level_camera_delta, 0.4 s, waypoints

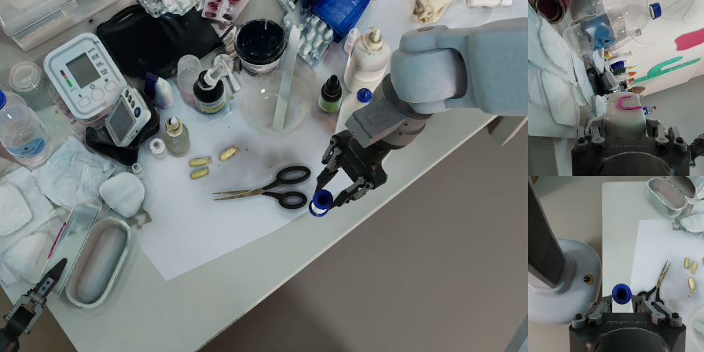R 90 1133 312, -38 88 -29, -59 1 81, 28. L -303 1182 223, 52 6 85, 31 -94 -12, 62. Camera 1262, 0 96 29, 100 0 0

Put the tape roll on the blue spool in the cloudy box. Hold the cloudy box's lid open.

R438501477499496502472 L492502503492500479459
